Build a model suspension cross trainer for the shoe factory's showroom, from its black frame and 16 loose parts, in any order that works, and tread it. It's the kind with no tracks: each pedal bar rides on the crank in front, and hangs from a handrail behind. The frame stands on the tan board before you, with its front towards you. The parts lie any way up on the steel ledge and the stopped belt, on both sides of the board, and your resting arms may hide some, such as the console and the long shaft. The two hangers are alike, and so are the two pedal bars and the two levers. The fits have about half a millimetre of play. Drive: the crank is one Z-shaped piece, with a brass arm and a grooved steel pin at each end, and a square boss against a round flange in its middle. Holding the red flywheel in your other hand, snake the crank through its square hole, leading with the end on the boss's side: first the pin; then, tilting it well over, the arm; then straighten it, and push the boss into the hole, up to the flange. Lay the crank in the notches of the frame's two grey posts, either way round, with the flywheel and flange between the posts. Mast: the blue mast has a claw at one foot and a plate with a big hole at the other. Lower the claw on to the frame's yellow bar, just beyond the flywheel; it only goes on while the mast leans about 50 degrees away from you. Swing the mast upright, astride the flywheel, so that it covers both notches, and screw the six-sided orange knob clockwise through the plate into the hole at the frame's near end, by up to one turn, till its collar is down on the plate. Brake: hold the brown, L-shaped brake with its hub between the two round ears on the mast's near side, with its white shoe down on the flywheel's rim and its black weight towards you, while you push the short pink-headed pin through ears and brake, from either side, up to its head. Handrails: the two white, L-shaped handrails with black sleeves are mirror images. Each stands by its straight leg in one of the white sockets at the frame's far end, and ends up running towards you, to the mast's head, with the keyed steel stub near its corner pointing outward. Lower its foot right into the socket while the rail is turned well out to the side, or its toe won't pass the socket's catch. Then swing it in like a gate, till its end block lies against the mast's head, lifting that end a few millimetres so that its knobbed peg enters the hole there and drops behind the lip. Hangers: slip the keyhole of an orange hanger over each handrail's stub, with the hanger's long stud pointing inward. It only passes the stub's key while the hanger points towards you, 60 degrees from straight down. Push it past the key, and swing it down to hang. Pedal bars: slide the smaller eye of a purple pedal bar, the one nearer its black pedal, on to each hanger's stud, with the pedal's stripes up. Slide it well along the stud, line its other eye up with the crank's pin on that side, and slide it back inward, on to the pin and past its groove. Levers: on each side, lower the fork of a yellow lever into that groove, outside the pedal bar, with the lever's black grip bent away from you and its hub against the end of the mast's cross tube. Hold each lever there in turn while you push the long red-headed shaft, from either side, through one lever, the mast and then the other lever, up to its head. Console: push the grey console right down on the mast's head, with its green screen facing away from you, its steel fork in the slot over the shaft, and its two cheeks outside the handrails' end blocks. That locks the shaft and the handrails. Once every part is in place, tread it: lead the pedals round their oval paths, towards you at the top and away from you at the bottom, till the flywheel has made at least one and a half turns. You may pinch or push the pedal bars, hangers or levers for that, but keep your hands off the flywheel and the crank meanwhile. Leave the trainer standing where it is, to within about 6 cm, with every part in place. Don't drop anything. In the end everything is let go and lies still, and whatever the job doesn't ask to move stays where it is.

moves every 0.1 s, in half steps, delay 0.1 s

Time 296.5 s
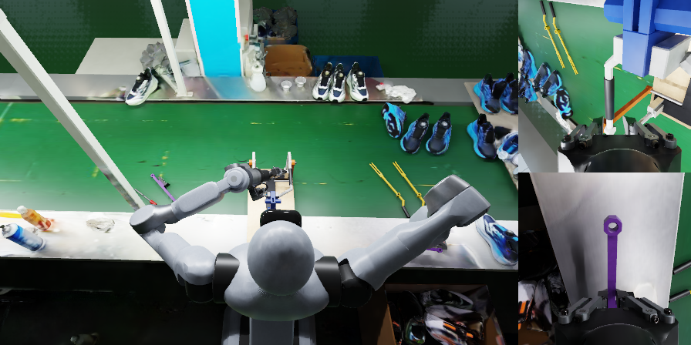C557 R656815353538591519517473595012e615656329 L524768423564558551432573503029e392744350

R498502496
R498502496
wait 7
R471496514505492507490
R445494525510484515490
R445492525510484515490
